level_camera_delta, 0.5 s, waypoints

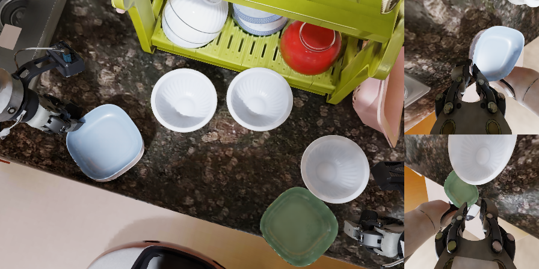R 261 723 -12, -39 89 23, 92 39 7, 28. L -238 761 176, 44 90 -4, 67 -36 -65, 1. Camera 812, 0 98 20, 100 0 0

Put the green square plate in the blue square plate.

R500500500500500500499 L499511499499500500535
